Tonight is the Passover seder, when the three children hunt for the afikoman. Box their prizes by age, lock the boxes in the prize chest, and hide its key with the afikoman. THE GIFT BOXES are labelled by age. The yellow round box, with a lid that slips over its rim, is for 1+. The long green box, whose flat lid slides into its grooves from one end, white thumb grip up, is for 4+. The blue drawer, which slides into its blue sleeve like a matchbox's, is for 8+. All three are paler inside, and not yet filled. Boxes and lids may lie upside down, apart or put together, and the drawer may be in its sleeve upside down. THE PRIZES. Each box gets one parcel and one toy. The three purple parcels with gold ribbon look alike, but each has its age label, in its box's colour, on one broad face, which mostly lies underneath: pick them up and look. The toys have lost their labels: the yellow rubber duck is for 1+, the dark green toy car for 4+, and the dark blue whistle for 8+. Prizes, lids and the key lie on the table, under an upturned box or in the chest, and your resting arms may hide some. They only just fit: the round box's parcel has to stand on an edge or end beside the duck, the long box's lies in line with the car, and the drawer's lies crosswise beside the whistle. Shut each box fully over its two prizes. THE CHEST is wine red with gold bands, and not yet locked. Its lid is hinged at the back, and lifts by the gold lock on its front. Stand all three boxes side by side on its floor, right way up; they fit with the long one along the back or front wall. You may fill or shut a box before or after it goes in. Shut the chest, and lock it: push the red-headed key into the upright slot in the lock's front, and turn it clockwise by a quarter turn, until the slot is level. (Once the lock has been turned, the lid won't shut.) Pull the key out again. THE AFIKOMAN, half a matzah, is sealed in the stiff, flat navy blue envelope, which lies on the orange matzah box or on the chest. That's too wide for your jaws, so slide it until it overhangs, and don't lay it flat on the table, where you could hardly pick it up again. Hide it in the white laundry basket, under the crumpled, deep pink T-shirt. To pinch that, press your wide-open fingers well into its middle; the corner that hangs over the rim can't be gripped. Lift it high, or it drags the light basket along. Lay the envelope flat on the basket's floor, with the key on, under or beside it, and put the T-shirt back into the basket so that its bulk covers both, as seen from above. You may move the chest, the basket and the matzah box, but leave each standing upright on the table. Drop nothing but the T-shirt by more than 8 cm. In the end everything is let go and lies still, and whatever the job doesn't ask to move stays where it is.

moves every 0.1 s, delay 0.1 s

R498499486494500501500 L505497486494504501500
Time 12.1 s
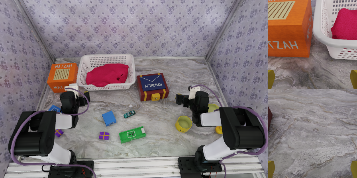C555 R584697378499550587600498502093 L423692376483543589599506516093

R496497472488499502500 L510495472488507501500
R484491460482497506460 L530493451485522503480
R472490452478495511460 L549496435483537505480
R453498447469492514460 L563513424480548507490
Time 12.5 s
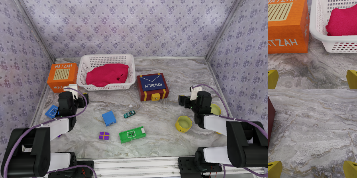C555 R583693372498556583600499503065 L426686369490547588599507508079

R440501446464490515473 L571525420478553508500
R433501444460491513483 L573532419479555508500
R434502440458493510500 L571531418481555507500
R436501438458495504500 L569526420484554505500
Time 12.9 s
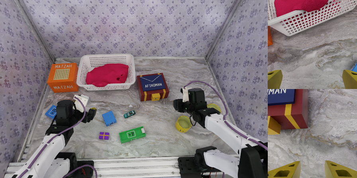C555 R564689359481576562598512516028 L446687350526558577591512460074

R439502438458497498500 L568521422486553504500
R442502438459498491500 L566519425488551502500
R446500439462500486500 L563516428490549501500
R449497443467500481500 L549512441492539499500
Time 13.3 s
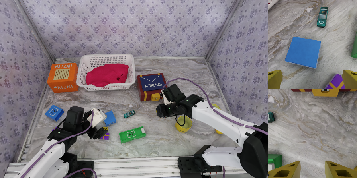C555 R538688342476593527595517525028 L468692329557568547558508419074

R452496446472500477500 L537510453493530499500
R462496459480500480500 L519508471495517500500
R471496471487500484500 L510504483497510499500
R493497482492502488500 L504500492499505499500
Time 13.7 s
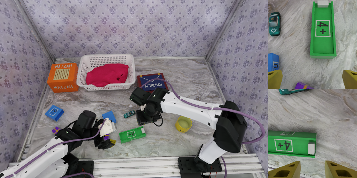C555 R516687329490599503595509531028 L480696317567570525533502406074

R505496489495504491500 L503500493499504498500
R512497492496504492500 L503500494499504498500
R511497493497503493500 L503500494499504498500
R509497495498502495500 L503500494500504499500
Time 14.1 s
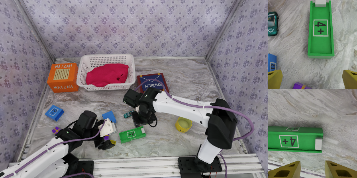C555 R514687326495600500595505529028 L480696316567570523532501405074

R508497495498502495500 L502500496
R507498496498502495500 L501500497
R505499497499501496500
R504501498
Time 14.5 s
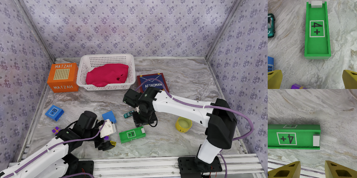C555 R515686326497600498596503528028 L480696315568570521529501404074

R503501499
hold
hold
hold
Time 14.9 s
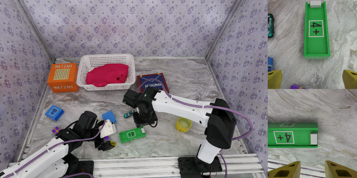C555 R516686325500600498596501527028 L481696315568570521528501404074

hold
R497514502501500502500 L510504505501498498500
R494528503502499504500 L521508510502496497500
R496538502502499503500 L524515511502496497500
R496541501502499503500 L522517514502494498500
R494533503502499503500 L517513518503492498500
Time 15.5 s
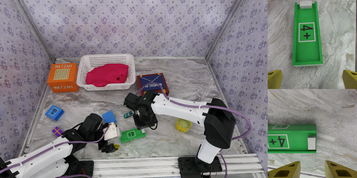C555 R518692325500600497596500527028 L485699312570569517524500403074

R493526503502499504500 L517508519505493497500
R494523503502499503500 L517506521505493497500
R498524501501499502500 L516508519504493497500
R498519500 L513511515503493499500
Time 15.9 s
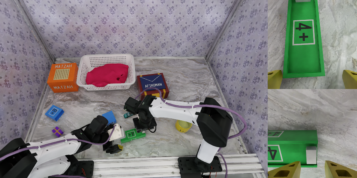C555 R518701324501600497596500528028 L490707313569571515524498403074

R498513501 L511513512502494500500
R496506502501499503500 L508508512502494500467
R497505501 L505502513502494499467
R498505501 L503498513503494499482
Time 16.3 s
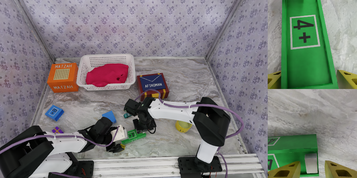C555 R518704324501600497596500528028 L492711313568572514524497403055

R498505500 L502498512503494499490
R499504500 L503498512503494499490
R499502500 L503498512502494499490
L502498510502495499490
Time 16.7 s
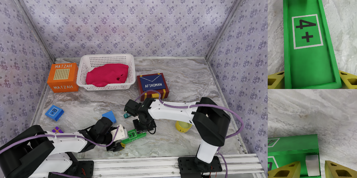C555 R517705324500600498596501528028 L492711314568572516525498403051

L502497508502497499490
L502497507502497499490
L501498506
L501498506
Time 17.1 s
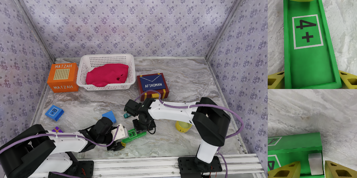C555 R517705325499600498596501528028 L493711315568572517527497404051

L501498505
L501498504
L501498504
L501498504
L501498504
L501498503
L501498503
L501498503
L501498503
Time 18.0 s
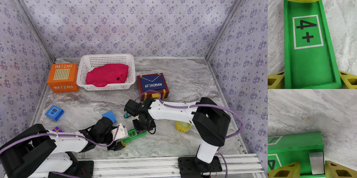C555 R517705325499600499596501528028 L493711315568571518528498404051

L501498502
L501498501
L501498501
hold
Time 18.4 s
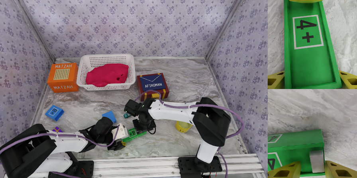C555 R517705325499600499596502529028 L493711316567571519528499404051

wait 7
R502500503500495499500
R504499506500489499500
R505499509500487499500
R506499511500488499500
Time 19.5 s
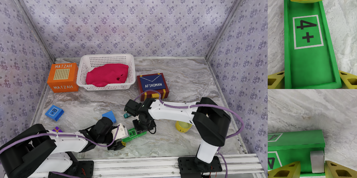C555 R517705325499600498594502534028 L493711316567571519528499404051

R512499513500492499500
R517499514501495499500
R522500515
R524500514 L501500498
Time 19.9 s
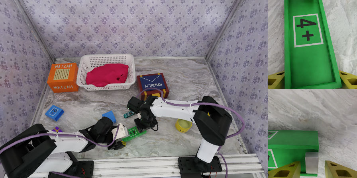C555 R520705327498600496591503541028 L493711316567571521529500404051

R523500514 L501500497
R522500514503499499500 L500500497
R522500515503499499500 L500501496
R522500516503499499500 L500501496
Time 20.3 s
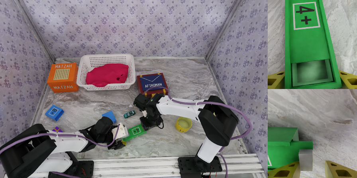C555 R527705329498600495591504541028 L493711317567571521530500404051

R522500518504499499500 L500501496
R522500518504499498500 L500501496
R522499518505500498500 L499501496
R521499518505501498500 L499501496
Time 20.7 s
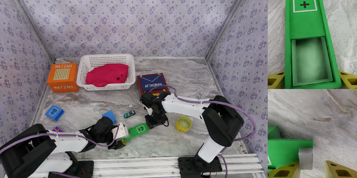C555 R532705331498600494591505541028 L493710317567571521530500405051

R516499516505501498500 L499502496
R509498515505500498500 L499502496
R504498513506500498500 L498503496
R504498513505500498500 L498503496
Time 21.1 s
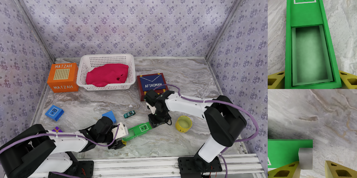C555 R536706333498600493591505541028 L493710317568570521530500405051

R504498512505501498500 L498503496
R504498512505501498500 L498503496
R503498512505501498500 L498503496
R503498512505501499500 L498503496
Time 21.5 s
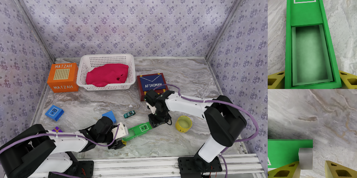C555 R537706333498600494591504541028 L493710317568570521530500405051

R502498511505501499500 L498503496
R500498509504501500500 L498503497
R500498509504501500500 L498503497
R500498509504501500500 L498503497
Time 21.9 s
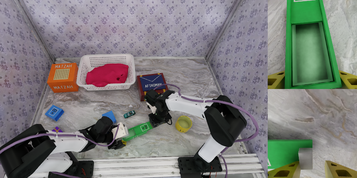C555 R537706334499600495591503541028 L493710317568570521530500405051

R498498507503500500500 L499503497
R496498504 L499503496
R496498503 L499503497
R495498502 L498503497
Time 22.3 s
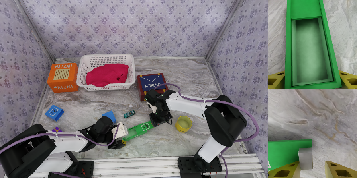C555 R539706335501600497591500541028 L493710317568570521530499405051

R495498502 L498503497
R495498502 L498503498
R495498502 L498503498
R496498502 L498503497
R496499500 L499503497
R497500499 L499502498
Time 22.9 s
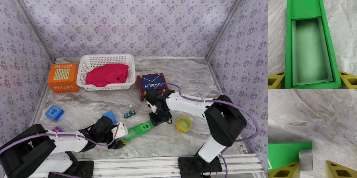C555 R538705336501600498591500541028 L493710317568570521530499405051

R497500499 L499502498
R498500499 L499502498
R498500498 L499502498
R498501498 L499502498
R498501497 L499502498
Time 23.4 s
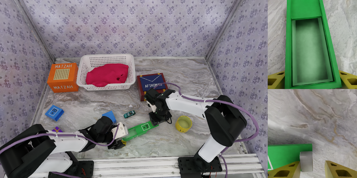C555 R538705336501600499591500541028 L493710317568570521530499404051

R499501497 L499502499
R499501497 L499502499
R499501497 L499502499
R499501497 L499502499
R498500497499500501480 L499502499
R497500496499501501480 L498501502
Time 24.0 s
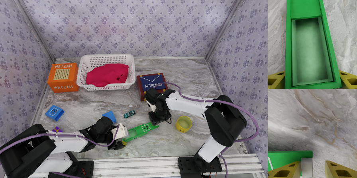C555 R537705337500600500591500541028 L493710316568570519528499404051

R498500496498501500490 L498501503
R499500497498501500495 L498501503
R505500499499500500495 L498501503
R511500501499499499495 L498501503
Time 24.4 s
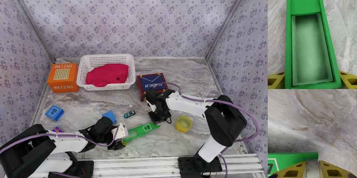C555 R537705337499600500591501541013 L493710316568570519528499404051

R517500503 L498501503
R522500504 L498501503
R528500506 L498501503
R532500506 L499501502
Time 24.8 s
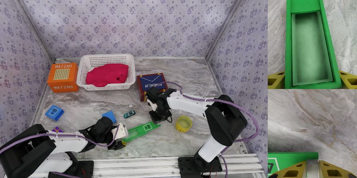C555 R539705339498600499591503542013 L493710316568571519528499404051

R529500504
R527500503
R526501502499501499490
R526501501
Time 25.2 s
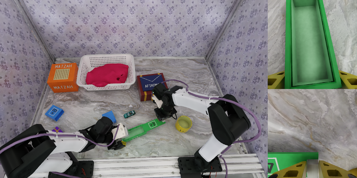C555 R545705342498600499591502542013 L493710316568571520529499404051

R519501497
R511501494
R506502491
R506503491
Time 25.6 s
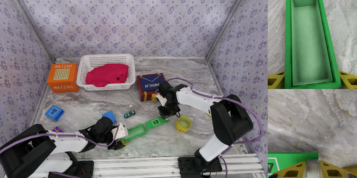C555 R550704345498600500592501540013 L493711316568571520529499404050

R506503491
R506503491
R505502492
R503501495
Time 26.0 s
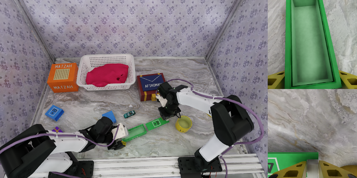C555 R550705344499600499591501541013 L493711316568571520529499404050

R502500497
R501500498
R501500498
R501501498
R501501498
R500500498
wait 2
R498501495499518500490 L500499501500500500520
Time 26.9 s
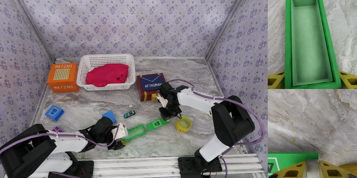C555 R551705343499600499591501541013 L493711316568571520529499404050

R495502492499536500490 L500499500500500500520
R491504485499555501490 L501497501501500499514
R487505481499567501490 L502496502
R484506479500569501490 L495494498500501500500
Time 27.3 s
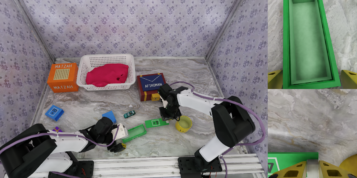C555 R551706340499600498599501510013 L492712315567572519529498404069

R482506482501569501490 L488492493498501502500
R484508488502556502490 L484486492498501502500
R485509493503543502490 L484482493
R489513497503527502490 L485480492498502501500
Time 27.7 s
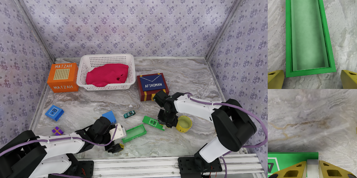C555 R548708333500600497589498455013 L489709314565574519530497405069

R492515499502515501490 L487480491497503502500
R494512501502508501490 L493467501496501506480
R494508503501505501490 L497456510495499510480
R494507502501503500490 L508463532492495520490
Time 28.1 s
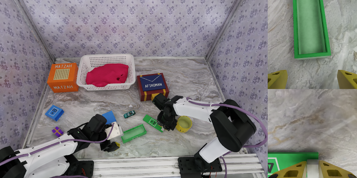C555 R547711332499600498581500442013 L485702314562577517532496405055

R495506501 L511481547488492531500
R495506501 L511503553484491540500
R496506501 L507510549483491543500
R497506500 L505500543488493539500
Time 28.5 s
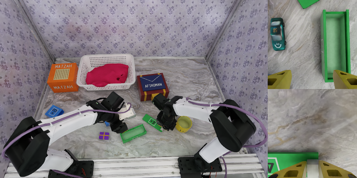C555 R546711332498600499581501441013 L494694332538592509539493408050

R498504501 L507494541490495536500
R499504501 L510497535492497528500
R499504500 L511501529494498523500
R499504500 L501503512495499516500
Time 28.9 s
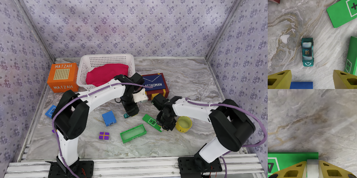C555 R546711332499600499580500440013 L503693351512599503545498410050

R499504500 L494501499496499511500
R499504500 L488502490496499509500
R499504500 L491501492498500507500
R499504500 L495501495499500505500
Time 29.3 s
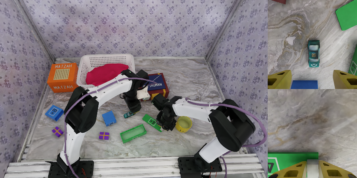C555 R546711332499600499580500440013 L503693354504600500545498411050

R499504500 L497500496500500504500
R499504500 L499500497
R499504500
R499504500
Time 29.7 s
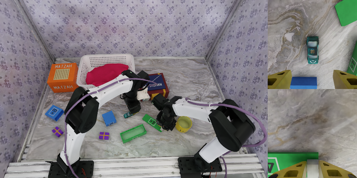C555 R546711332499600499580500440013 L502693352501600500545500411050

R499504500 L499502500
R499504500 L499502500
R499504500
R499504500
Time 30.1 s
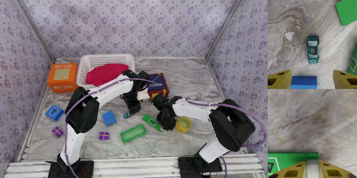C555 R546711332499600499580500440013 L502693352500600500545500411050

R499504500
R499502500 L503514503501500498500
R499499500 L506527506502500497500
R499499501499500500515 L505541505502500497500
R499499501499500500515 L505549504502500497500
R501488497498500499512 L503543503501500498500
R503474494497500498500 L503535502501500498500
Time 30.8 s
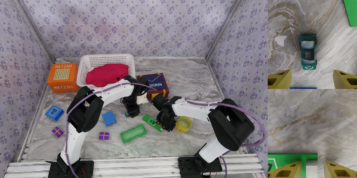C555 R546712332499600498580499440026 L501704351498600498545499411050

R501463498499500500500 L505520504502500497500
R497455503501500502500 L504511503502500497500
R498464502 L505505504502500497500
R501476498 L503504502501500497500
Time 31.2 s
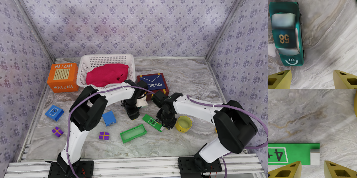C555 R546706333499600499580500440026 L501710351498600498545499411050

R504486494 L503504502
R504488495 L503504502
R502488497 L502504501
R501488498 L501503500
